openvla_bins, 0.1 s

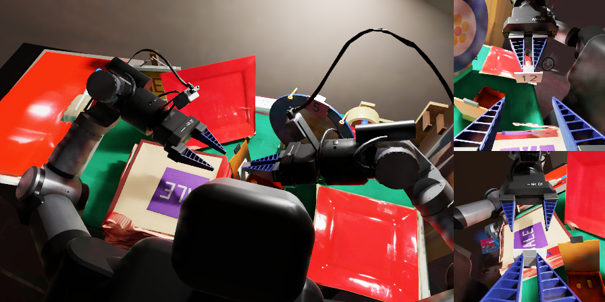R 49 32 737, -91 0 42, 36 -48 80, 20. L -23 16 759, 86 51 -7, -36 48 -80, 71. Camera 843, 0 -56 -83

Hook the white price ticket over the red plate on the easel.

128 128 128 128 128 128 0 136 132 128 128 128 128 178
